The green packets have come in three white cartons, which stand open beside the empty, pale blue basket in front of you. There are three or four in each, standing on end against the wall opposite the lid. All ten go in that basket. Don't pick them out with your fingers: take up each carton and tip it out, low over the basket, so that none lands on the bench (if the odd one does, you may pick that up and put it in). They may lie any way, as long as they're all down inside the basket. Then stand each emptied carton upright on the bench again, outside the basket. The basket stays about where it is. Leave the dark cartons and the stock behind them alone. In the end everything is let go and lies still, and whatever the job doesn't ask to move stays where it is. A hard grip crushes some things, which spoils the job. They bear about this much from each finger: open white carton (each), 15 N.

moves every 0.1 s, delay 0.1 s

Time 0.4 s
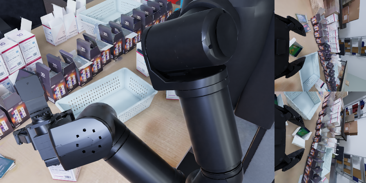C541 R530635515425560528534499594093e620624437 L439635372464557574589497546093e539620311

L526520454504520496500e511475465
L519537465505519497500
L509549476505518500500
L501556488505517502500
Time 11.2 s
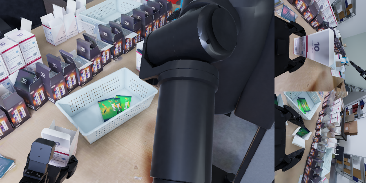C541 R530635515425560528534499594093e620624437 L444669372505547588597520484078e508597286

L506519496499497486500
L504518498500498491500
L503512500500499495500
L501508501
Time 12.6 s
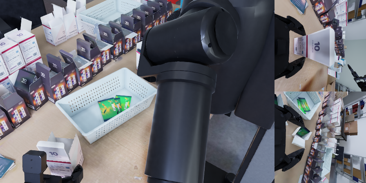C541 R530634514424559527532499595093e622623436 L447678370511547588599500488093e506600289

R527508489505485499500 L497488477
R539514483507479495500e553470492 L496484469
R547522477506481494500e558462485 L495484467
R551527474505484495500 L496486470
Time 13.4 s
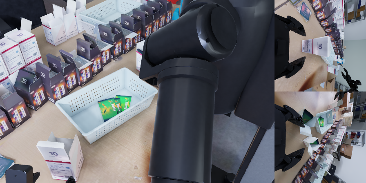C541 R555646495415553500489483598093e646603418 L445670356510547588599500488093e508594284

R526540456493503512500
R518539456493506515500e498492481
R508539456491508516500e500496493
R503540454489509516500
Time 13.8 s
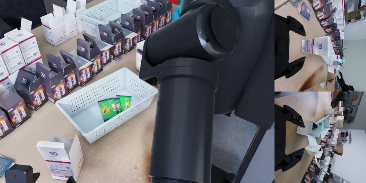C541 R564661476405532501498489599093e645599408 L445670355511547588599500488093e507594284

R494533463491508515500
R487526473492508512500e487518507
R486515487496505508500e495512511
R489510490497501504500
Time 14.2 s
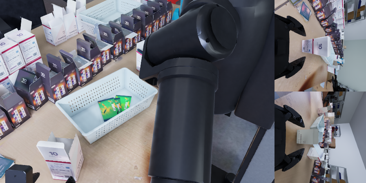C541 R562671465402517509509498600093e642603408 L445670355511547588599500488093e507594284

R494504497
R497501499
hold
hold
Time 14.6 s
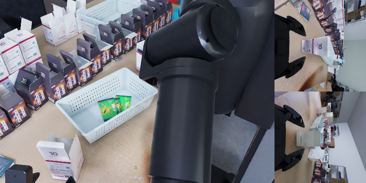C541 R560673464401514509509500600093e641605410 L445670355511547588599500488093e507594284

R494501502
R488503505
R480503505e504504515
R476502503e506503518
R476502498
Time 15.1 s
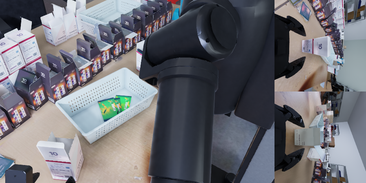C541 R553674466402515510510500599093e641606413 L445670355511547588599500488093e507594284

R476502499
R482501501e502503514
R488500501e507500519
R495501497500498500495
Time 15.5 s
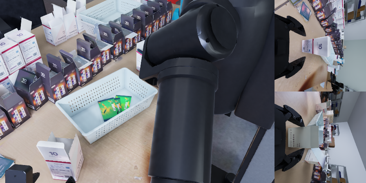C541 R546675467402514510510500599093e642607417 L445670355511547588599500488093e507594284

R498501497500498500495
R500500500500499500495
R500500500500500500493
R500500500500500500493
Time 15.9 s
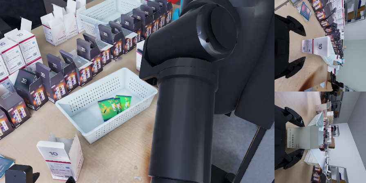C541 R545675466401514509509500600087e643607420 L445670355511547588599500488093e507594284

R500500500500500500493
R500500500500500500493
R500500500500500500495
R500500500500500500495
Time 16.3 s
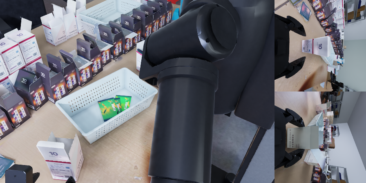C541 R545675466401514509509500600085e643607420 L445670355511547588599500488093e507594284

R500500500500500500506
hold
hold
hold
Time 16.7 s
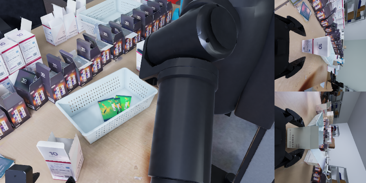C541 R545675466401514509509500600085e644606420 L445670355511547588599500488093e507594284

R500492499
R499485499
R497472498504498499500e524478510
R495462498508496498500e530471514
R486454490513491496500
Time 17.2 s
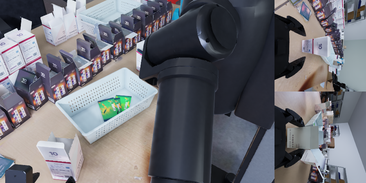C541 R544665466401515507507495600085e649600421 L445670355511547588599500488093e507594284

R479452489517490495500
R471455491521489495500
R467462490523487493500e512486517
R462469490523487493500e507495523
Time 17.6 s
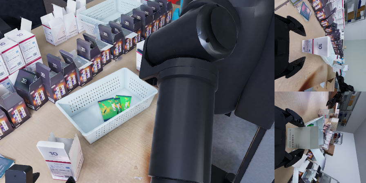C541 R533650462403526497489468594085e656593425 L445670355511547588599500488093e507594284

R460474489523486493500
R456481488523486493500
R453482489523487493500
R451486488522487493500
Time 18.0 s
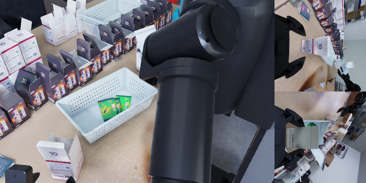C541 R517645458410542490465443574085e653598434 L445670355511547588599500488093e507594284

R449489487522487493500
R460491489516490496500
R471491491510493499500
R486497496505496499500
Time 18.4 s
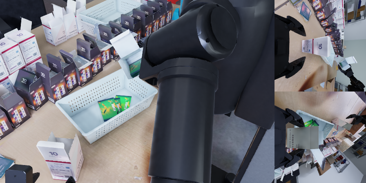C541 R502643454415552490451431553085e643610444 L445670355511547588599500488093e507594284

R494497498
hold
hold
hold
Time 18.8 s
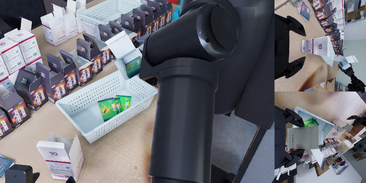C541 R500642454416552489450430551085e639612446 L445670355511547588599500488093e507594284

R490501498505498498500
R480503496510495496500
R464502491516492495500
R454504489521490493500
R449502486523488493500
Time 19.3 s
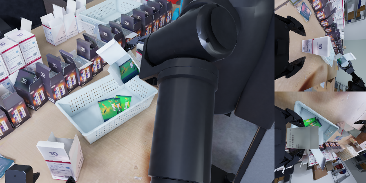C541 R491645453421562493440427534085e627619450 L445670355511547588599500488093e507594284

R449503487524488493500
R451504488525488494500
R454505488526489494500
R459505489527489494500
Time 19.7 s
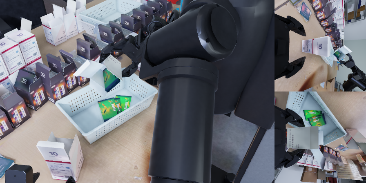C541 R470649449430571508428431492085e598625457 L445670355511547588599500488093e507594284

R461504488527489495500e445493515
R467503490528489495500e451490517
R472501490530489496500
R481497490529490498500
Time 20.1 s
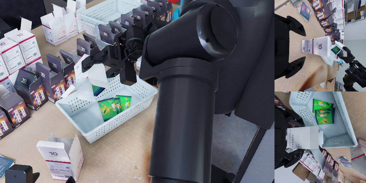C541 R457650445433570527427448455085e579623461 L445670355511547588599500488093e507594284

R488496490529491499500
R495483492524495503500e482493506
R499472492519498507500e487494506
R499471495512499506500
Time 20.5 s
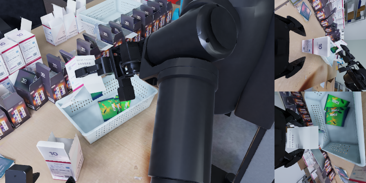C541 R454644443429554545432465435085e571621462 L445670355511547588599500488093e507594284

R500477497507499503500
R498485499504500502500
R499494499
hold
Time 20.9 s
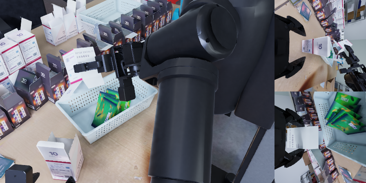C541 R454638442427549548434468432085e568620463 L445670355511547588599500488093e507594284

hold
hold
hold
hold
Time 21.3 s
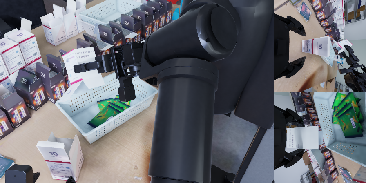C541 R454638442427549548434468432085e569620464 L445670355511547588599500488093e507594284

R504498504494500499500
R509497507488501498500
R520495517479503497500
R529495521473504495500
R535495527472505495500
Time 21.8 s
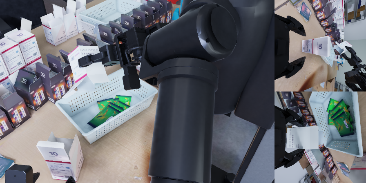C541 R462637446432565533430455445085e577619469 L445670355511547588599500488093e507594284

R538496525471505496500
R541500524472505496500
R543502522472505496500
R545506521473506496500
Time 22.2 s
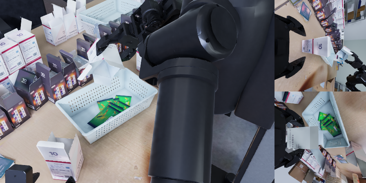C541 R478637453438578505424441472085e595616477 L445670355511547588599500488093e507594284

R546507520474507497500
R548511516473506497500
R548514516473506496500
R548517515474507496500
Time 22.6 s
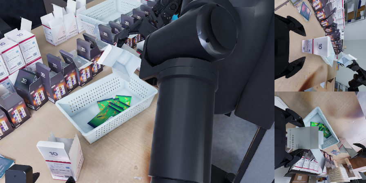C541 R494640458440577480421438498085e616610481 L445670355511547588599500488093e507594284

R547519513473508497500
R547523510473508496500
R547526510473508496500e538479485
R545527506472508496500e528486483
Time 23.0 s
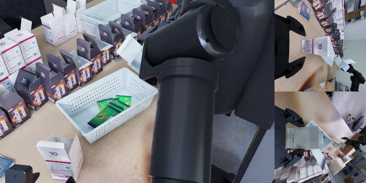C541 R514646459438563453421447532085e637600477 L445670355511547588599500488093e507594284

R544530505472508495500
R539531501471508497500
R537532500471508497500
R535535497471508496500
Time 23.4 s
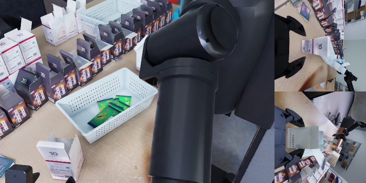C541 R530657460435542437424469557085e642600470 L445670355511547588599500488093e507594284

R532536496471507497500
R523533496475506498500
R516531497480505498500
R509524498486503499500
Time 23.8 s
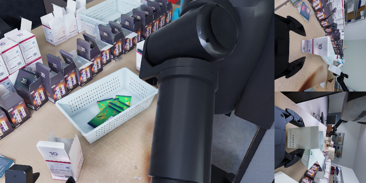C541 R541669457431519430428493569085e637608464 L445670355511547588599500488093e507594284

R505521498491502499500
R501512500496502500500
R499508501
R500504501499500500514
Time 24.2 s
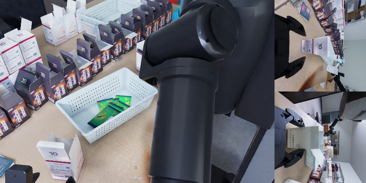C541 R543675457429514431430499571085e632613462 L445670355511547588599500488093e507594284

R500502501499500499509
R500501501500501499507
hold
hold
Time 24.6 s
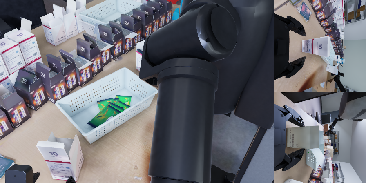C541 R542675457429514431430500571093e631614462 L445670355511547588599500488093e507594284

hold
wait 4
R504499504
R508498508
R516497516
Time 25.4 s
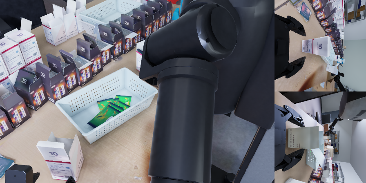C541 R544674459429514431430500571093e632613462 L445670355511547588599500488093e507594284

R522497522
R522498523
R518498520
R504498534
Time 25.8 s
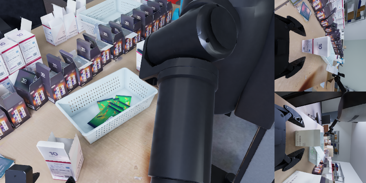C541 R552673465429514430430500571093e631612465 L445670355511547588599500488093e507594284

R492500550501501499500
R480500558504504497500e471500530
R477500558505506496500e474495530
R477500553505504495500
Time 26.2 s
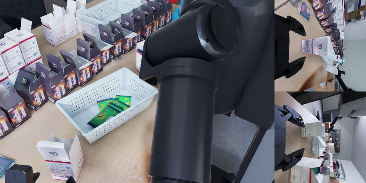C541 R548674487427520434433501574093e622612474 L445670355511547588599500488093e507594284

R473499551505504495500
R468496550505504496500
R465495549505503496500
R467495539504502496500
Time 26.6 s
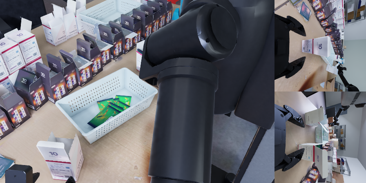C541 R537674507426530439437501578093e610610484 L445670355511547588599500488093e507594284

R470494531504502497500
R479497518
R485498509e477495508
R492500503
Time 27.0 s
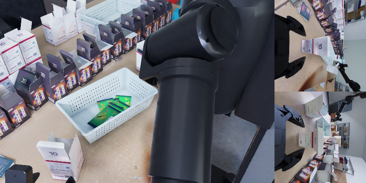C541 R529672516426534442438500579093e598608490 L445670355511547588599500488093e507594284

R497500501
Re505500500
Re506500499
Re506500499
